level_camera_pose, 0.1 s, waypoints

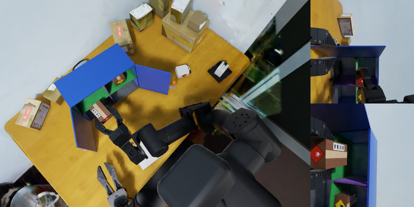R -237 844 220, -66 26 70, 73 0 68, 58. L -233 908 -6, -53 0 85, 85 0 53, 24. Camera 1028, 0 95 31, 100 0 0
R441711305434526570573500568058 L442727248447500585585500553024

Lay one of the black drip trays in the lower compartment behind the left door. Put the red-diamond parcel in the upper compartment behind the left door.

R439711306434526571573500568028 L442727248448500585585500552024
